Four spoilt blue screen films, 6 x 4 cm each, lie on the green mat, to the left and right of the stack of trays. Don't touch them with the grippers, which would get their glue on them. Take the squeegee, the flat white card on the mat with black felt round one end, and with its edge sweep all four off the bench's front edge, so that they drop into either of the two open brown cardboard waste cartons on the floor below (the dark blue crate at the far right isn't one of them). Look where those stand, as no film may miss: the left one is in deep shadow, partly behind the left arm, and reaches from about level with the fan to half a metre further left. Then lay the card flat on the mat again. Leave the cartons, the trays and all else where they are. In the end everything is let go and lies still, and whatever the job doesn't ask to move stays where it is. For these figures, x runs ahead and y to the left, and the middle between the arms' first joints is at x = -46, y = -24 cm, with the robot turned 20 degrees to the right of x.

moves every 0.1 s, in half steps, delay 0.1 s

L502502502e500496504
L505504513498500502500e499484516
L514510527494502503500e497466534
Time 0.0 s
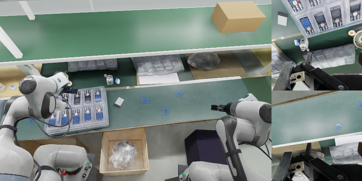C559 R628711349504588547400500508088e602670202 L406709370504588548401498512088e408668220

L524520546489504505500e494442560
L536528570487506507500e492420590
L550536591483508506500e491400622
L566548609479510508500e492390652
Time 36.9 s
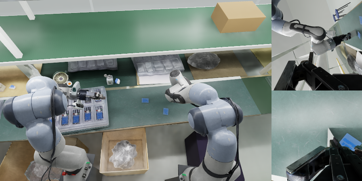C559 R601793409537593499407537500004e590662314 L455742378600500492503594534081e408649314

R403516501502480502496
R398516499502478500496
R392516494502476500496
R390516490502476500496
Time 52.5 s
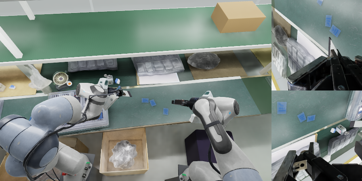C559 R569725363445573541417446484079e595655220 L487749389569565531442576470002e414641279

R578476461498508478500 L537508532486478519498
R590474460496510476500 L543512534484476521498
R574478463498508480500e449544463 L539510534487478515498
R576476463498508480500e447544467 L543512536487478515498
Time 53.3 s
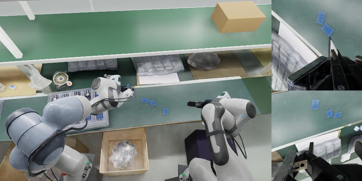C559 R594720358468583546406468493079e583664212 L498750391548582531436557449002e420642284

R578470465496510478500 L542518548491478511498
R588466464496512474500 L548524549489478511498
R573470467496510480500 L544520546491482507498
R576470465496510480500 L554528549491482505498
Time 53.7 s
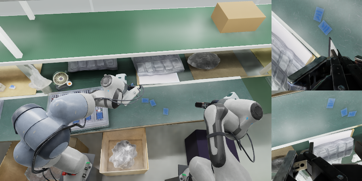C559 R604718356479585548403478497079e578666212 L501753393539587531435550442002e423643288

R580470465496510478500 L559538554489482507498
R580470465496508478500 L563542554489482507498
R573472467496508478500 L571550559489484505498
R567474468496506480500 L575558563489484505498
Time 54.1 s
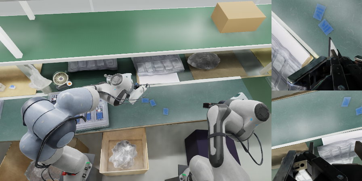C559 R617715354492587549401489504079e573668213 L508758397531590530437543435002e426645299

R559476469496504482500 L573560563489486505498
R547480472495502486500 L579564563489486505498
R536482475497500488500 L580566564489486505498
R528484476497500490500 L579564561491486505498
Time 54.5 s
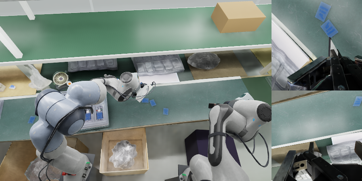C559 R625713352501588548400496508079e570669214 L516767403526593527439537430002e432650311

R520484480497498492500 L579566561493486505498
R514486481497498492500 L575564559493486505498
R512486481499496494500 L567558556495488506498
R510488481499496494500 L552540547498490504498
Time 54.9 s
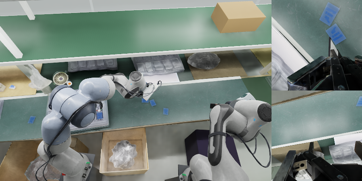C559 R627712352502588548400498509079e570669214 L524776408521595524441532426002e439658320

R510488481499496494500 L544534542498490502498
R510490481497498494500 L537530538498490502498
R508490483 L533526535500492502498
R503494486 L531526533500492502498
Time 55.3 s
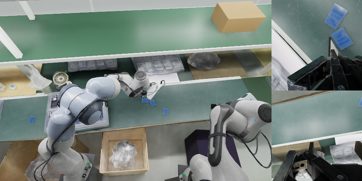C559 R628712351504588548400500509079e569670214 L529781412519596522442529424002e444663325

R501496492 L529522529500492502498
L526522526500492502498
L524520524500492502498
L524520524502492502498
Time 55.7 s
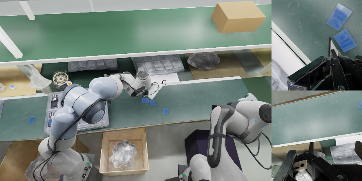C559 R628711349505588547400501508079e568671214 L531784413517596522442528423002e446666327

L522518524502494500498
L520516522502494500498
L516514520502494500498
L514510519502494500498
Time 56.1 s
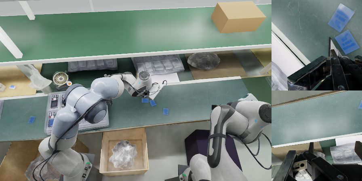C559 R628711349505588547400501508079e568671214 L532786414516596521442527423002e448668329

L514506517502494500498
L514504517502494498498
L515504515502494498498
L515504515502494498498
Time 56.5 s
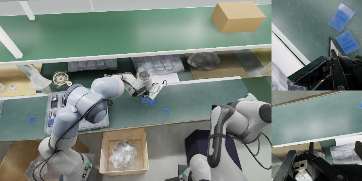C559 R628711349505588547400501508079e568671214 L532787415516596521443527423002e448669329

L513504515
L509504511
L505504507
hold
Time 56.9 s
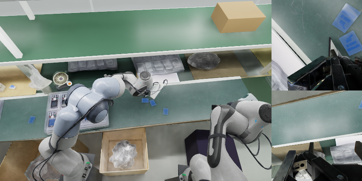C559 R628711349505588547400501508079e568671214 L534787416516596523444528422002e449670330

hold
L498496498
L498496498
L498496498
L498498498
L496498498
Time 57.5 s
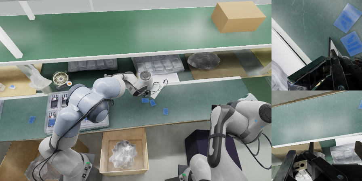C559 R628711349505588547400501508079e568670214 L534788417517596523445528422002e449671330

L498498498
L498498498
L498498498
L498498498
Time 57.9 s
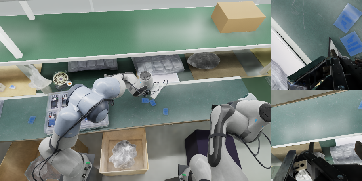C559 R628711349504588547400501508079e568670214 L534788417516596523445528422002e449671330

L498498498
L496500498
L494504497
L494512497500498502498
L492518497
L494524497
L496528496
L498530496
L500530498
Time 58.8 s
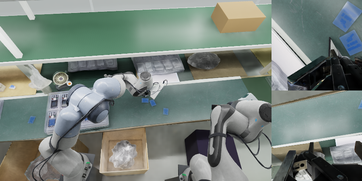C559 R628711349504588547400501508079e568670214 L533789417515596523445528421002e450671330

L500528498
L502526500
L504524500
L506524503
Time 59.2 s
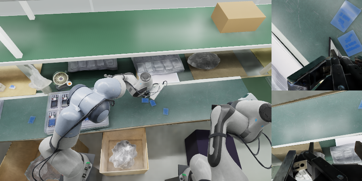C559 R628711349504588547400501508079e568670214 L533791416514596522445526421002e450672331

L506522503
L506520503
L506518503
L506516503
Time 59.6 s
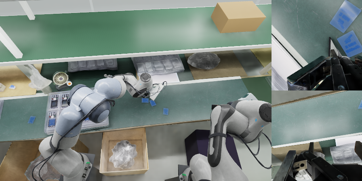C559 R628711349504588547400501508079e568670214 L533793416514596522445526421002e451672331

L506514503
L504512502
L504512502
L502512502
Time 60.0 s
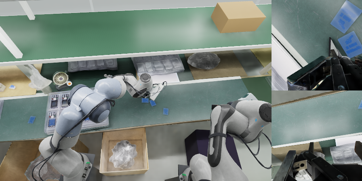C559 R628711349504588547400501508079e568670214 L533793416515596523445527421002e451673331

L502512502
L502512502
L502512502
L502512500
L502512500
L502512500
L502512500
L500512500
L500514498
L493512491
L486510483496500500498
L476506472496500502498
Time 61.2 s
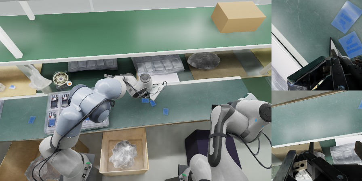C559 R628711349505588547400501508079e568670214 L533793416515596523445528421002e451672331

L469500461494500503498
L459500448491500505498
L448498435489498507498
L441494422487498509498
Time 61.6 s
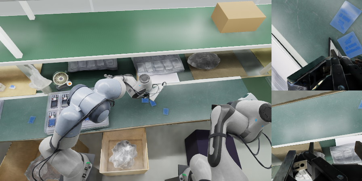C559 R628711349505588547400501508079e568670214 L532793415516596523445528421003e450672330

L438494414485496509498
L434492408485496509498
L433492403487496507498
L433492401489494507498
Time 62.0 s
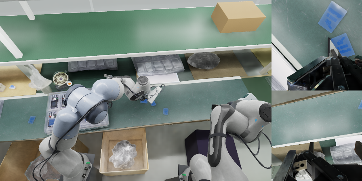C559 R628711349505588547400501508079e568670214 L528793409514597521445526420003e448668328

L433492401489494505498
L431492403491494505498
L430492407492494503498
L430492409494494503498
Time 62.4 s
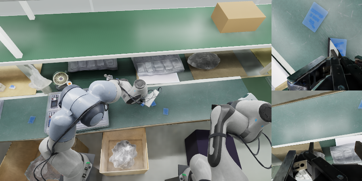C559 R628711349505588547400501508079e568670214 L523793401513597520447524419003e446663324

L430492409493494505498
L430492411493494505498
L430492411495494506498
L432492411495498506498
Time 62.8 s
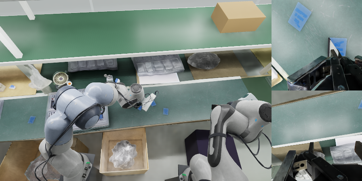C559 R628711349505588547400501508079e568670214 L516793392513597519449523417003e443658319

L434490410495500506498
L434490410495502506498
L434490410497504506498
L436490412497504506498
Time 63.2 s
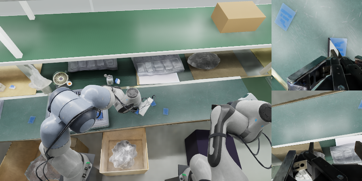C559 R628711349505588547400501508079e568670214 L511793383513597518449523417003e440654314

L438490412497504506498
L440490414495502506498
L443490416493502507498
L447490419493502507498
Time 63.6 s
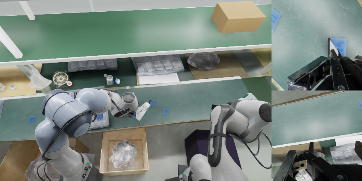C559 R628711349505588547400501508079e568670214 L506793374513598518447522418003e437651309

L449488421493502507498
L449488421491502507498
L447488423491502507498
L445488425491502507498
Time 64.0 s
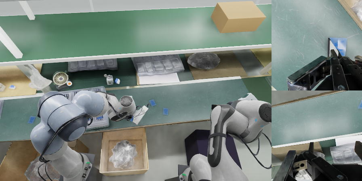C559 R628711349505588547400501508079e568670214 L502793368512598516446520419003e434649305

L443488426491504507498
L443488426491504507498
L440488428491504509498
L440488428491504509498
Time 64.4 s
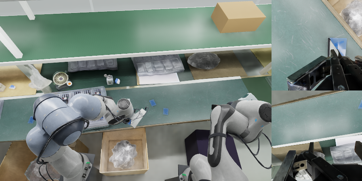C559 R628711349505588547400501508079e568670214 L498793360511598514446518418003e432647301

L440488428491504509498
L440488428491504509498
L440488428491504509498
L440488428491504509498
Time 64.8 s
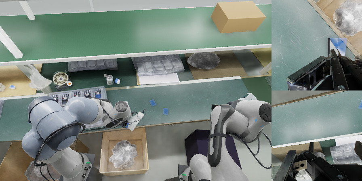C559 R628711349505588547400501508079e568670214 L493793354509599512445515418003e429645296

L441488426491504507498
L443488426491504507498
L441488426493504507498
L444478431493504507498
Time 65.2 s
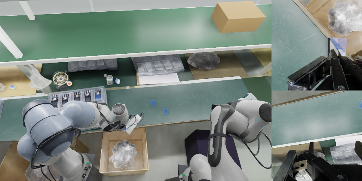C559 R628711349505588547400501508079e568670214 L489793347508599509445512418003e426644292

L446468435495502506498
L457426448495502506498
L467386463
L476392476
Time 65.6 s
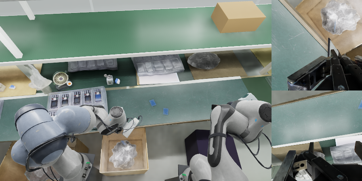C559 R628711349505588547400501508079e568670214 L484791341505600507445508417002e421642285

L482416482
L484450482
L482478478
L484492476494504499498
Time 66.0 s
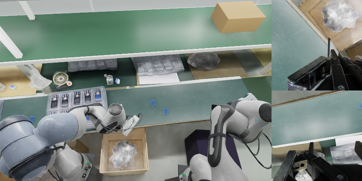C559 R628711349505588547400501508079e568670214 L483779341505599509445510417002e412642274

L486494479494504499498
L488490483
L491488489
L495488493
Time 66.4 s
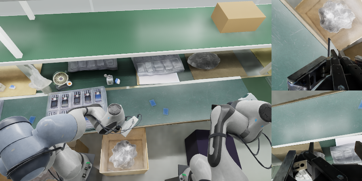C559 R628711349505588547400501508079e568670214 L482780339504600506444508418002e411642273

L498492498
hold
hold
L502504500
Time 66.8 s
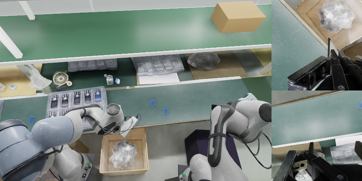C559 R628711349505588547400501508079e568670214 L481778338505600507443509418002e409642271

L502504500
L502504502
L502504502
L502504502
L502504502
L502504502
L502504502
L510502505e509498509
L527498517500502500498e520498522
L553490535502504498498e535496539
L587484560502508496498e556496563
L619482585503510494498e580498592
L645486608503512494498e602504618
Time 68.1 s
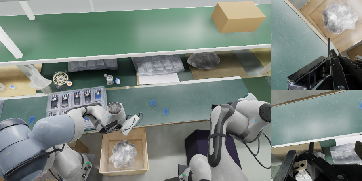C559 R628711349505588547400501508079e568670214 L487775341508599508442511419002e411642273

L663498628505512494498e620514640
L673510647507512495498e632528655
L678524663507512495498e640546664
L677538673509512495498e642564664
